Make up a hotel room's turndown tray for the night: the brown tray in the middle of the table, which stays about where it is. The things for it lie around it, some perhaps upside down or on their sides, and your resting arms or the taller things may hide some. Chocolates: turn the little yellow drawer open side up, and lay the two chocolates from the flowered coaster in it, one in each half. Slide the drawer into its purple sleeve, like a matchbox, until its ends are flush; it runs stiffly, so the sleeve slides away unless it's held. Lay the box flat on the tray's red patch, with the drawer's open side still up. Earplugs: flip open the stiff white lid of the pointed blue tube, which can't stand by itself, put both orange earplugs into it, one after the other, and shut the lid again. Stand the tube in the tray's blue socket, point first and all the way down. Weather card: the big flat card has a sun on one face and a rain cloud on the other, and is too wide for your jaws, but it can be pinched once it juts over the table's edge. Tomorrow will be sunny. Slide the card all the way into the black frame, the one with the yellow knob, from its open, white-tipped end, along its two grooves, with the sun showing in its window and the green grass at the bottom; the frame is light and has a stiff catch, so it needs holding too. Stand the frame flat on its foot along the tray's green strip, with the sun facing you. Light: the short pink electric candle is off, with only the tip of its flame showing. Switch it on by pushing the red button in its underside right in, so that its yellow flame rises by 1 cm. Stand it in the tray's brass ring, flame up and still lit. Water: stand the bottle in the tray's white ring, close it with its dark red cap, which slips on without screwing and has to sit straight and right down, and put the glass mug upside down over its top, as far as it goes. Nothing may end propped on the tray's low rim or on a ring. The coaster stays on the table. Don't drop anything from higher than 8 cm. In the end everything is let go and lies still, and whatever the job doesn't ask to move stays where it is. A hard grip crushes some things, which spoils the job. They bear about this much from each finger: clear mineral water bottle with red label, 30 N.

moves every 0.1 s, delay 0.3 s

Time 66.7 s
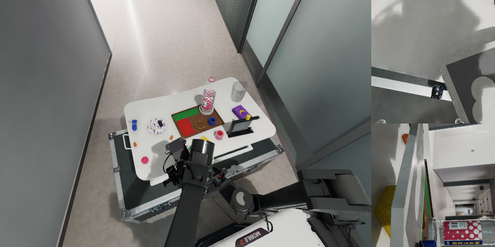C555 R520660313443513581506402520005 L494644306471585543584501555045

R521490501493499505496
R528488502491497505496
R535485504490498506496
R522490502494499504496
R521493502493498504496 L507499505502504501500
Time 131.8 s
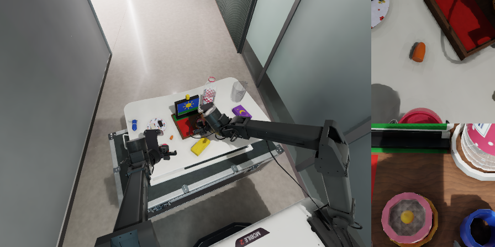C555 R523660365473572563592501538047 L478659333531565569594468488030

R513473509496502504500 L515487509507498492490
R513473509496502504500 L515488508507498492490
R515469510495503505500 L519489509508497491490
R520463515495504506500 L523488511509496489490
R516473511497503504500 L515491509506497493490
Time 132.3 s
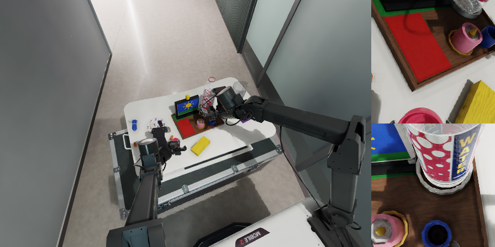C555 R531647371471576558594511532046 L489655337538551577588454486030

R515475506494504505500 L516489511507496491490
R515473503489506508500 L525487513510496487490
R513478503491506507500 L521489511509496489490
R510492498490507506500 L523486511509496489490
R503499490487507508500 L525483513511495487490
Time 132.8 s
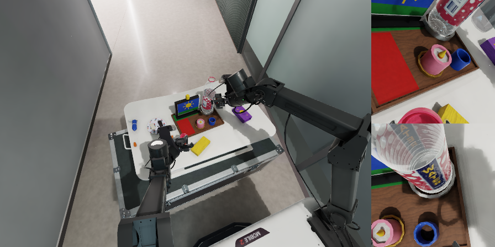C555 R538635375468579552594521525046 L499651341542537583581443484030

R501498492490505507500 L518487510509495489490
R500499492491506508500 L521486510509496488490
R499502489489508509500 L525483513511495486490
R499500490491506508500 L517485511509495489490
R500496492491506509500 L522482510510496488490
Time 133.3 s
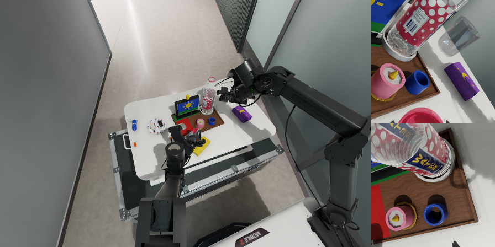C555 R541632374465584541593534510046 L512648346544518588570432479030

R501497493489508510500 L525480513512495485490
R501497495492506508500 L517485510509495488490
R507495505491506508500 L520484508509496488490
R513492515489507510500 L524480512511495485490
R512494514492506508500 L516485509509495488490
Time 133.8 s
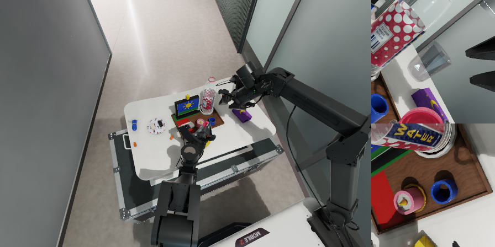C555 R541637369459586530589545492046 L524644351541499591557422473030

R512496508490507507500 L519486506509497489490
R508491503487507509500 L519483509510496487490
R504488490485508511500 L510488507507495490490
R502489478484509511500 L504492500504498495490
R495487471486507511500 L497493499502498498490
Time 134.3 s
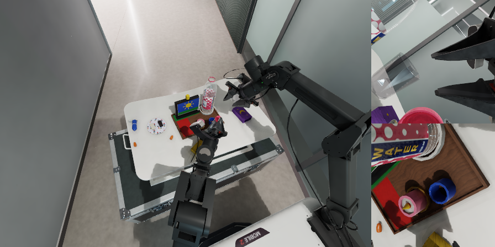C555 R546635374452585521581553475046 L535639356536481591544417465030

R492482476490506511500 L495495500
R494485482493505509500 L496496500
R495488487495504507500 L496496500
R496488489496503506500 L497496500
R496489490497503505500 L498497499
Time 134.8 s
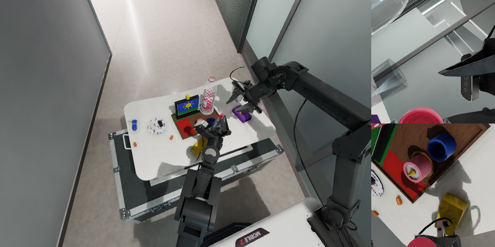C555 R547633364442581508569554452046 L538638357533476591540416463030

R497489491498502505500 L499497499
R497489493498502504500 L500498500
R497489493498502504500 L500497500
R497490492498502504500
R497490493499501504500
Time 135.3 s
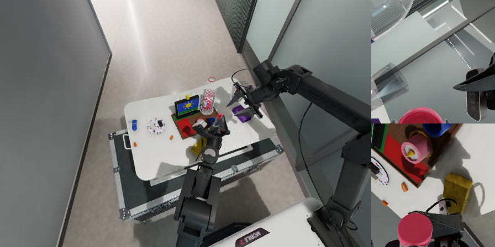C555 R545632359438578505563553443046 L537637357532475591540416463030

R498491497500500504500
R498491499501500503500
R499492499
R499492500
R499492500
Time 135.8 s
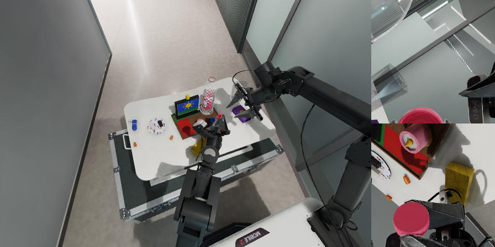C555 R545631357436577503560552439046 L537637357532475591540416463030

R499492500
R499493500
R499496500
R500498500
hold
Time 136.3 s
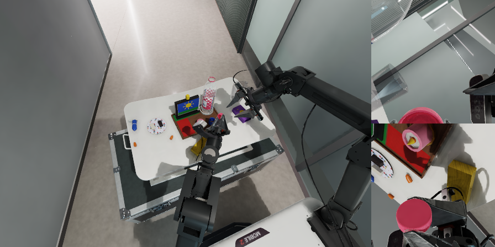C555 R545630357435576504559553440046 L537637357532475591540416463030

hold
hold
hold
R494508501
R489514502
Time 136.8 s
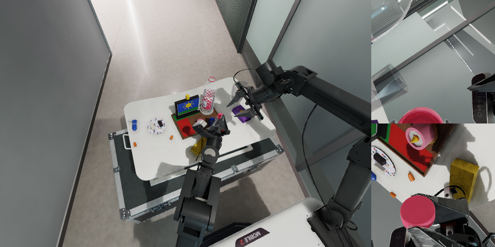C555 R545629357435576504559554440046 L537637357532475591540416463030

R487516502500499499500
R490517503
R492515503
R494512503
R496510502
R497510502
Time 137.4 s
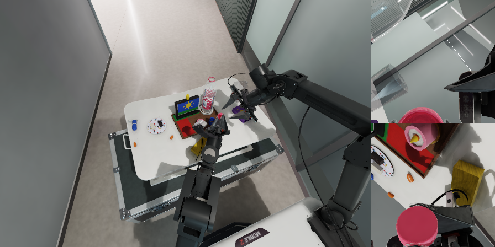C555 R540633357434575503560555442046 L537637357532475591540416463030

R496511502
R495512502
R495513502
R498510502
R500508502
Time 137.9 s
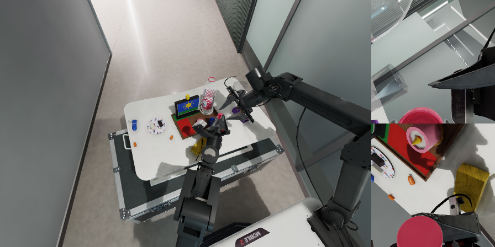C555 R537636357434575504560556442046 L537637357532475591540416463030

R501506502
R501506501
R501506501
R501506501
R501505501
R500503500
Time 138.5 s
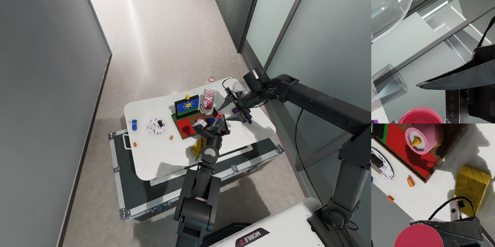C555 R536637357434575504560555442046 L537637357532475591540416463030

hold
hold
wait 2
R500500500500500500460
R500500500500500500460
R500500500500500500468
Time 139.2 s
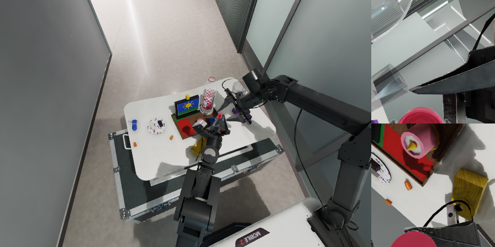C555 R537638358435576504560554441046 L537637357532475591540416463030

R500500501500500500470
R500500501500500500470
R500500500500500500470
L500500500500500500514
L500500500500500500512
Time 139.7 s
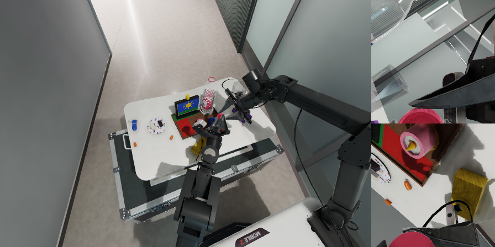C555 R537639358435576504560554441030 L537637357531475592540416463030

L500500500500500500510
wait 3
L497502494
L493504488
L492504485
L494503484
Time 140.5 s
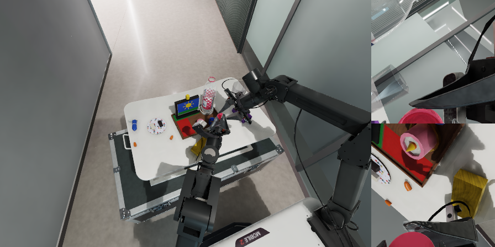C555 R537639358435576504560554441030 L536637357531475592541416463041

R500497503507499499490 L487505483499500502500
R501494506513498497490 L480508481497500504500
R501491509517498496490 L470508491495499509500
R501489510518498497490 L466508500492499512500
R502492508515498497490 L469510504491500512500
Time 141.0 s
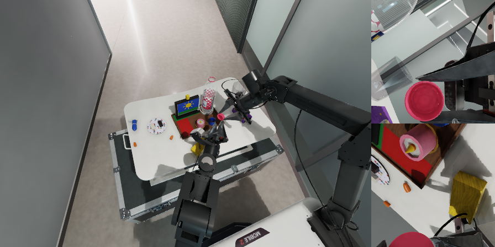C555 R537639358436577506561555443030 L533640349532478592542416465041

R502492508515498497490 L470514504490500512500
R502491509516497497490 L467517504488500513500
R501490509515498497490 L471515503489500512500
R501489509516498497490 L470515503489500512500
R501490509517498497490 L466515504489499513500
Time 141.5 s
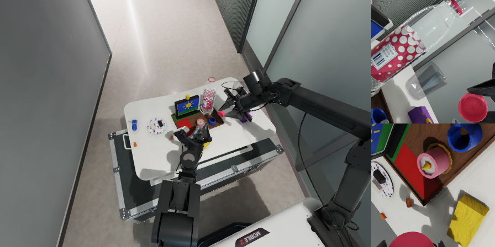C555 R537637361440577521567563460030 L516642350532494594555420476041

R501490509515498497490 L470512504490500512500
R501489509515498497490 L469513504490500512500
R502489509516498497490 L467514504489500513500
R501489509516498497490 L470513503489500512500
R501488509516498497490 L468513503489500512500
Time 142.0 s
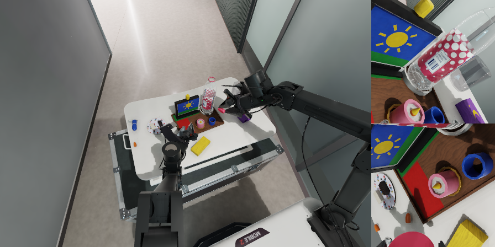C555 R537634364443574534571566477030 L500646351530514594570429489041

R501488509517498497490 L466513503489500513500
R501489509516498498490 L469512502490500512500
R501488510516498498490 L468513502489499512500
R501487510516498497490 L466514502488499512500
R501487509516498497490 L468516502489499511500
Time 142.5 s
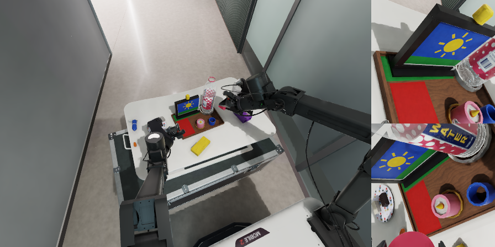C555 R538632366444569547576565494030 L484650354524534591582443500041

R501487509516498497490 L465519501488499512500
R501487509517498497490 L464518502487499513500
R501487508516499498490 L467516501488499512500
R501486509516499498490 L467517500488499511500
R502485509517498498490 L464518501488499512500
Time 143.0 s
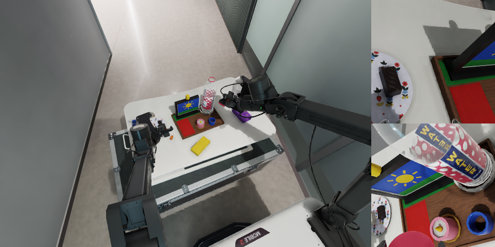C555 R538629369445560558579561512030 L469653356515551585591459509041

R502486509516498498490 L466516500488499511500
R501485509516498498490 L466516500488499512500
R501485509517499497490 L465516500488499512500
R502485508516499497490 L468516500488499511500
R502485509517499498490 L468516498488499510500
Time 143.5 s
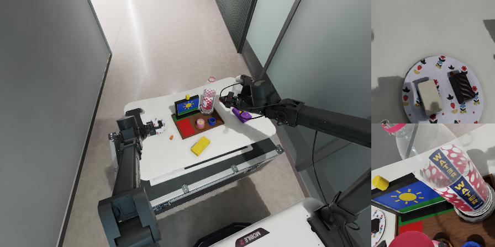C555 R538626372444549567580553528030 L452657358502565576596478515041

R502485509517499498490 L471514499489499509500
R503485509516499498490 L475513498490499508500
R503484509518498497490 L486511497494499505500
R503483510520498497490 L495509496496500502500
R502482510522497497490 L499506498
